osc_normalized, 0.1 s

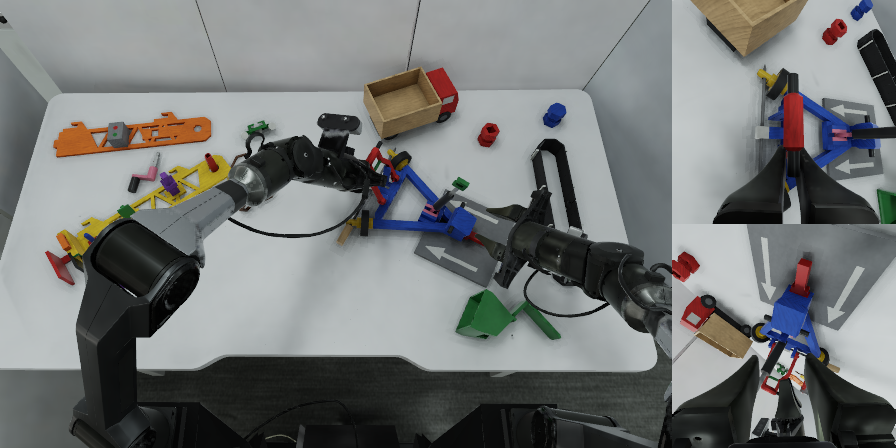R 313 -236 129, 58 44 -69, -81 39 -43, 38. L 413 -44 109, 29 -56 -78, -43 -80 42, 8. Camera 2 -3 847, 40 2 -92, 1 -100 -2

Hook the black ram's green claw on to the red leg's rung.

[0.030, 0.001, 0.012, 0.099, 0.044, -0.017, 0.23, 0.000, 0.000, 0.000, 0.000, 0.000, 0.000, 1.00]
